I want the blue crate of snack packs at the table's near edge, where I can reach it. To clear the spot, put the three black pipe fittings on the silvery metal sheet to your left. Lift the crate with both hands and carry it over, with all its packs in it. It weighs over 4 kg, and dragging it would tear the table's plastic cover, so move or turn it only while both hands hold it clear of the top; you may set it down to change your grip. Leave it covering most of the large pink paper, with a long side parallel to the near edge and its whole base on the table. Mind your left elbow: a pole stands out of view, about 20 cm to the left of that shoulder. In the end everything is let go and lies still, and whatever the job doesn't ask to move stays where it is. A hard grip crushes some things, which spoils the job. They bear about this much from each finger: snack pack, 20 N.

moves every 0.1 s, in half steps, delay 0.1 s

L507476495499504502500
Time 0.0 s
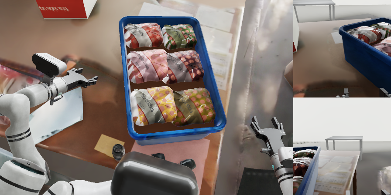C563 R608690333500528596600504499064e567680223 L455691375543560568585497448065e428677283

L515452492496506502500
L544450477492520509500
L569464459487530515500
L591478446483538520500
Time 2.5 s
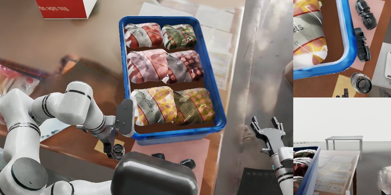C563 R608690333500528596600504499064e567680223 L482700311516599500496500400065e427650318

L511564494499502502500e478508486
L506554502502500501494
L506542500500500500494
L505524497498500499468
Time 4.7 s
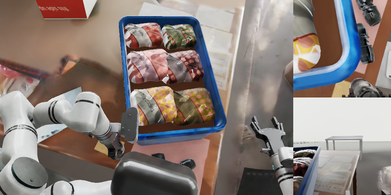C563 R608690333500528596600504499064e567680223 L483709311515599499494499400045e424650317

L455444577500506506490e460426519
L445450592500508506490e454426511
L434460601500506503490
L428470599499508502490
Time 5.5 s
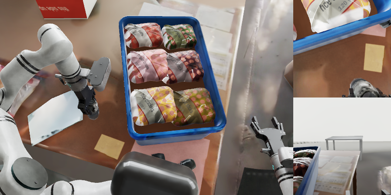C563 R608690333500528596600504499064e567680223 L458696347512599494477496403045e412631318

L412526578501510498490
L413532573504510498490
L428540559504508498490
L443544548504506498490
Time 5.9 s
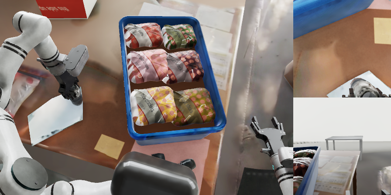C563 R608690333500528596600504499064e567680223 L439702363513599494468498405045e412629319

L468546528
L485544514501502498490
L500532506
L500522500
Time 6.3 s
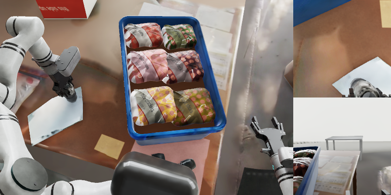C563 R608690333500528596600504499064e567680223 L433710368514599495465500406045e415631320

L501514498500500500514
L500510497499500502513
L500504497499500502510
L503502500
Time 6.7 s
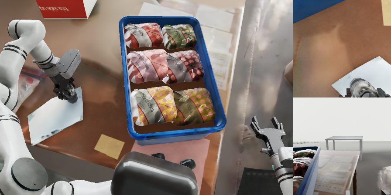C563 R608690333500528596600504499064e567680223 L433713368514599495465500406056e415632320

hold
hold
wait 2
L498474499
L494446498
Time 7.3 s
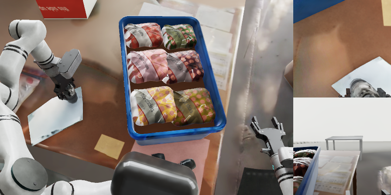C563 R608690333500528596600504499064e567680223 L433712368513599495465500406056e415631320

L523428483496496505500
L551426465495494509500
L569422454495498509500
L566418448494496510500
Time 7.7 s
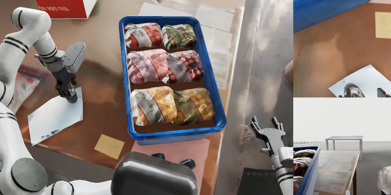C563 R608690333500528596600504499064e567680223 L439699363509599492469495405056e415626321

L574422445494496510505
L579426439494494510505
L580440429494494510500
L581452422495496512500
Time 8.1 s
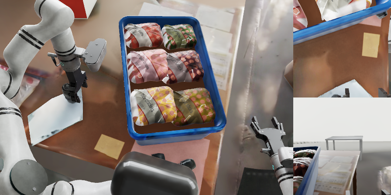C563 R608690333500528596600504499064e567680223 L454684350501599487477488403061e421621324

L580468413497496510500e542470515
L581478409498494509500e546468514
L577488408499492510500
L577498405499494510500
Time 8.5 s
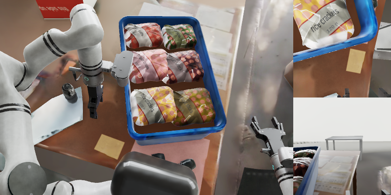C563 R608690333500528596600504499064e567680223 L471678332494599485487485402061e431617328

L572504401498496511500
L572508401498494511500e583472505
L578516403502494510500e589466498
L580518408505492510500
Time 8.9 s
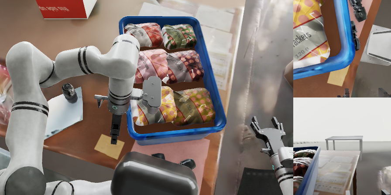C563 R608690333500528596600504499064e567680223 L486679312487598484497484401061e447615329

L580538419511490509500
L583554431515488510500
L579576460525486511500
L574592482531486510500
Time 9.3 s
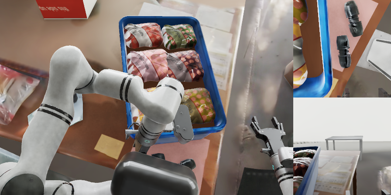C563 R608690333500528596600504499064e567680223 L502688298481598492510494401061e470614324

L558592503532488509500
L547586516532490509500
L533572520528492508500
L525560517522494505500
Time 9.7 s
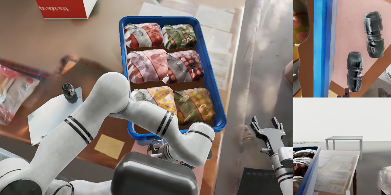C563 R608690333500528596600504499064e567680223 L514706300474596512520518404061e488620313

L512532508510498503500
L504510498
hold
hold
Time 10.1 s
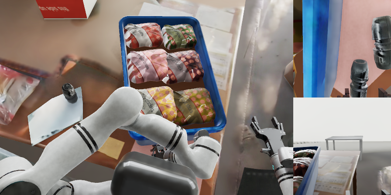C563 R608690333500528596600504499064e567680223 L516712302472594519521525405061e493624308

hold
L492522503
L484544507500502503500
L478558507
L479564509500502503500
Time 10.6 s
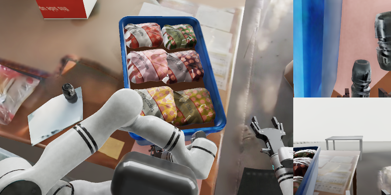C563 R608690333500528596600504499064e567680223 L514718303471594519520526405061e492627308

L482554508
L486542504
L492524501499502502469e501500498
L494512500499502502469e504490498
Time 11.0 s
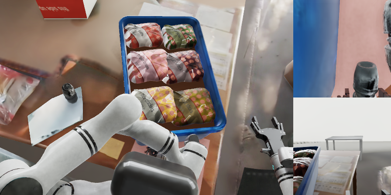C563 R608690333500528596600504499064e567680223 L511728305470593520518526405056e491632308

L502502501500500500480
L502502501500500500484
L502502501500500500484
L500502500500500500484
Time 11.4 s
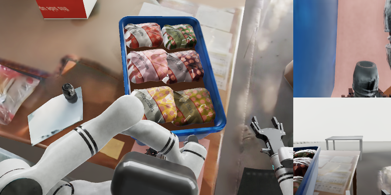C563 R608690333500528596600504499064e567680223 L511729305470593520518526405047e492631308

hold
L505480497
L512456492
L519426490
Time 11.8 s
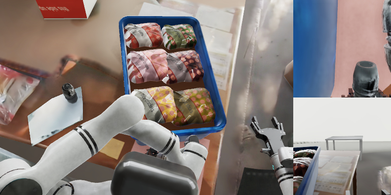C563 R608690333500528596600504499064e567680223 L511726304470593520518526405047e492630308

L523410488
L520392489500498500490
L512380489497498500490
L482378500493496502490
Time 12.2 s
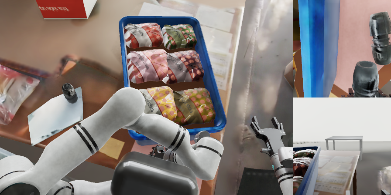C563 R608690333500528596600504499064e567680223 L515707301469593518518525405047e493619308

L455382509487492502490
L426398521485488503490
L410414528482488503490
L395438539479486503490
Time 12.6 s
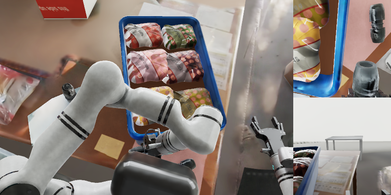C563 R608690333500528596600504499064e567680223 L505685302467594508522515404047e483608316

L390454548479484503490
L386480555480480501490
L388502559482478500490e366494533
L390522561483478498490e371500518
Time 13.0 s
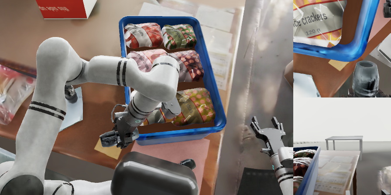C563 R608690333500528596600504499064e567680223 L483679312466593490532501405047e460606326

L396532563487478497490
L395546560490478497490
L396556556491478495490
L400564551492480493490
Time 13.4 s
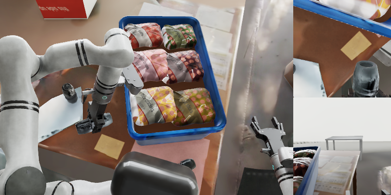C563 R608690333500528596600504499064e567680223 L462687325471593477543491410047e437609328

L403568548495480493490
L407574544498480493490
L409580541501480493490
L412582538501480493490
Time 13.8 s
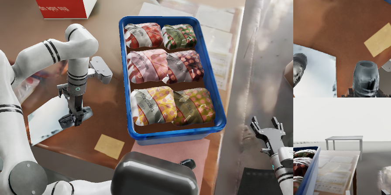C563 R608690333500528596600504499064e567680223 L443702335480594471553486416047e422617325

L413580536501482493490
L427574530501484493490
L439568524502486494490
L463558516501492496490
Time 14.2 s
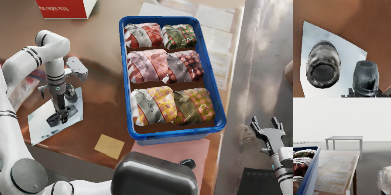C563 R608690333500528596600504499064e567680223 L427718344489595471561484422047e416625322

L479550506
L497534500
L500520497
L500510500500498500514
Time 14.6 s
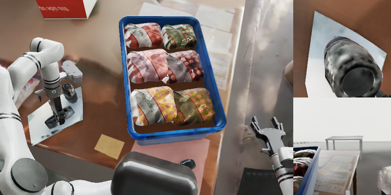C563 R608690333500528596600504499064e567680223 L423726345491595471563483424047e417630321

L498508499500498500511
L498504499500500500508
hold
hold
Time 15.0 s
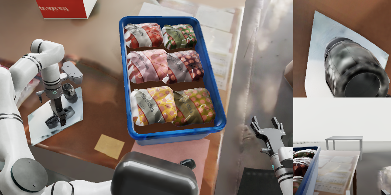C563 R608690333500528596600504499064e567680223 L423728345491595471563483424057e417630322

hold
L502472510
L506442521
L532420515499502502500
L557414499497504500500
L586418476496508502500
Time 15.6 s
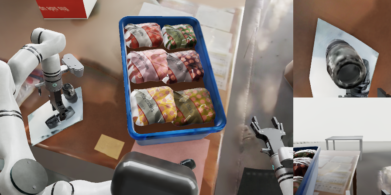C563 R608690333500528596600504499064e567680223 L426716347489595470563483424057e420625323

L594424462495510506500
L603428454495514503500
L603430454496512505500
L605434448496512505505e557486517
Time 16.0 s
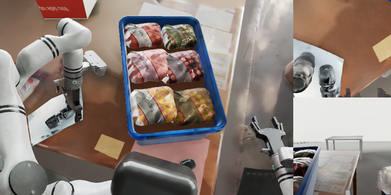C563 R608690333500528596600504499064e567680223 L445701339484593467559483421057e426618326

L606440444497514503505e565488516
L606448438500514503500
L609452435502514501500
L607458431503516500500
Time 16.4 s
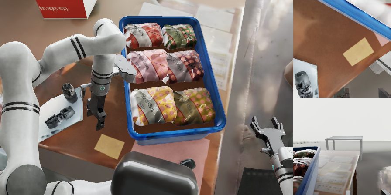C563 R608690333500528596600504499064e567680223 L467689327478592468554484418061e439614329

L607462428504514501500
L608470427507514501500
L609476425508516499500e607468476
L614494429510516498500e611474466
